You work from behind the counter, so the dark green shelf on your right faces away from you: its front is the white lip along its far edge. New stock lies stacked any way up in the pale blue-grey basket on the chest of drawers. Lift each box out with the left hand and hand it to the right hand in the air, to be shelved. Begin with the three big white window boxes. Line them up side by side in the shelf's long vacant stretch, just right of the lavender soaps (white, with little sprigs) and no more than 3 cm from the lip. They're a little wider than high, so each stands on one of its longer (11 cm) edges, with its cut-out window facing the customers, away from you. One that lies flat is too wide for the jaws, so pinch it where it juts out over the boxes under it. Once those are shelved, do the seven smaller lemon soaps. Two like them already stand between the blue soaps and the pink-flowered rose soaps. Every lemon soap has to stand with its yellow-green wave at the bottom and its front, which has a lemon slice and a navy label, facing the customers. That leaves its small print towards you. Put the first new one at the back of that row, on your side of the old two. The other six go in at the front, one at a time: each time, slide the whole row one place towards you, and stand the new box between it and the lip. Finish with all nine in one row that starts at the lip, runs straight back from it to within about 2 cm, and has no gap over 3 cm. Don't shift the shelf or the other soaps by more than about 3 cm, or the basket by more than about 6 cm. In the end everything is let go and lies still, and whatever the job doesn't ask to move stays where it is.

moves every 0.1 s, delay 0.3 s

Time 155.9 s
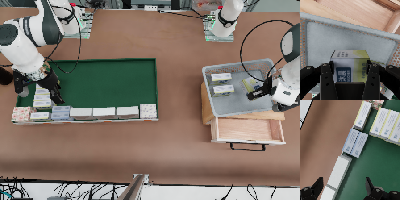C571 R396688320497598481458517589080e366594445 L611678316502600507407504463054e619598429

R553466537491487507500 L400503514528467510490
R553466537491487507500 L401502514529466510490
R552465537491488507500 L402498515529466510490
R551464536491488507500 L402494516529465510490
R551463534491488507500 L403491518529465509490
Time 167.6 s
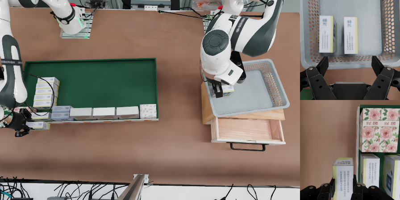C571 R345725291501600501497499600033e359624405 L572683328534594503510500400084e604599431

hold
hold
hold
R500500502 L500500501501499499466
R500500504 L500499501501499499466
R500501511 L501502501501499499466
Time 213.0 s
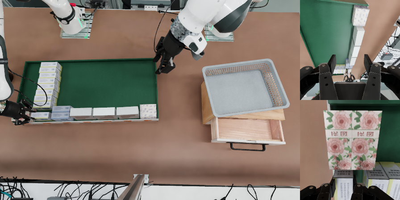C571 R339734307525597500497501600033e357618410 L503658338458589482516488402058e605594444

R500501504
R500501504
R501497504
R501493504
R501490503
R501487502
R500487501
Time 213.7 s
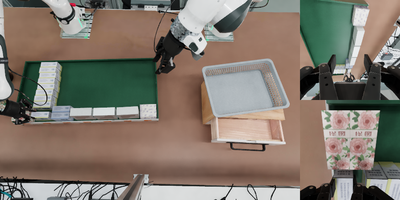C571 R339734307524597500498501600033e357618410 L503658338458589482516488402058e605594444

R500486499
R500489498
R500492498
R501495498
R500498497
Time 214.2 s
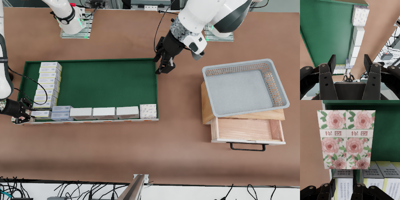C571 R339734309525597501498500600033e357617411 L503658338458589482516488402058e605594444

R500498496
R500500496
R500500496
R500500496
R500500496
R500500496
R500500496
R500500496
R500500496
R500500496
R500500496
R500500496
R500500496
R500500496
R500500496
R499500497
R498500498
R497500499
R497500500
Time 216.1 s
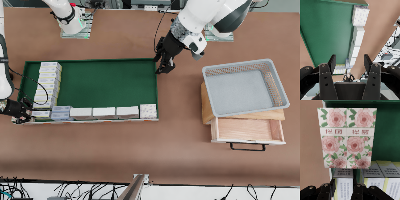C571 R340734308525597501497500600033e357617411 L503658338458589482516488402058e605594444

R497500500
R498500501
R498500501
R498500501
hold
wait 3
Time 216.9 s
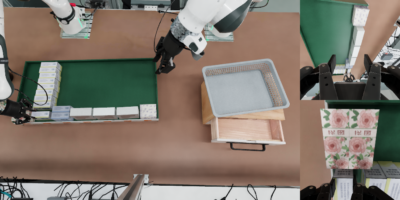C571 R339734308525597501497500600033e357618410 L503658338458589482516488402058e605594444

hold
R500500501501500500514
R500499501501500500511
R500499501501500500511
R500499501501500500507
R501495501
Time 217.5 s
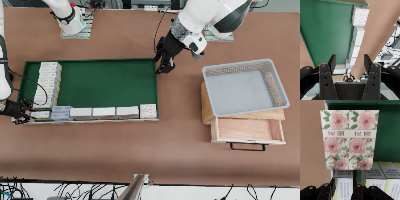C571 R339734308525597501497500600035e357618410 L503658338458589482516488402058e605594444

R502491501
R502482500
R502474501
R502458502
R502444503
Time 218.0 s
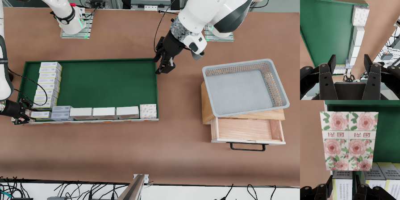C571 R339734308524597501497499600044e357618410 L503658338458589482516488402058e605594444

R502433505
R502428505
R503435506
R503444506
R504461506
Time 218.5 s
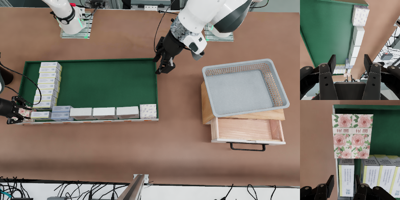C571 R339720306524597502497499600044e356615413 L503658338458589482516488402058e605594444

R504474505
R504486505
R504493505
R504495505
R504496505
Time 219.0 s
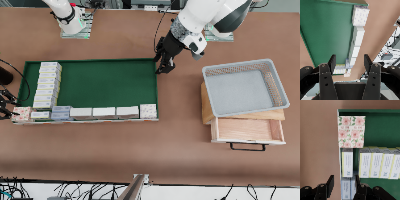C571 R338703307525597501497500600044e355610417 L503658338458589482516488402058e605594444

R504495505
R504496504
R504496504
R503497503
R502498503
R501500503
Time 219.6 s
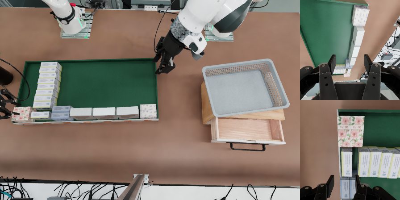C571 R339702307524597502497499600044e356610418 L503658338458589482516488402058e605594444

R501501503
R501502502
hold
hold
hold
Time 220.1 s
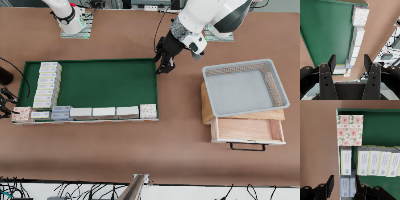C571 R339701308524597502497499600044e356609418 L503658338458589482516488402058e605594444

R500500498
R500500498
R500500498
hold
hold
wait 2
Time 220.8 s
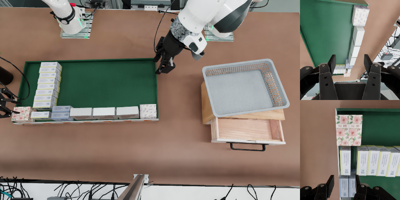C571 R339702308524597502497499600044e356609419 L503658338458589482516488402058e605594444

hold
hold
hold
hold
hold
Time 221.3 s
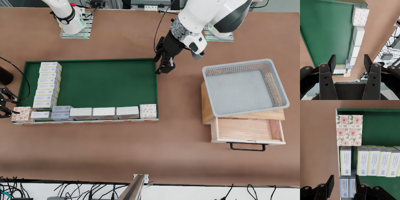C571 R339702308524597502497499600044e356609419 L503658338458589482516488402058e605594444

hold
hold
hold
hold
hold
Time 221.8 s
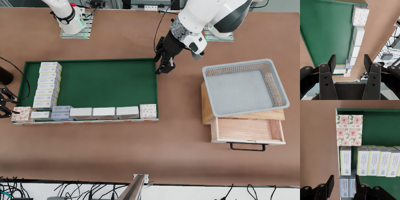C571 R339702308524597502497499600044e356609419 L503658338458589482516488402058e605594444

done
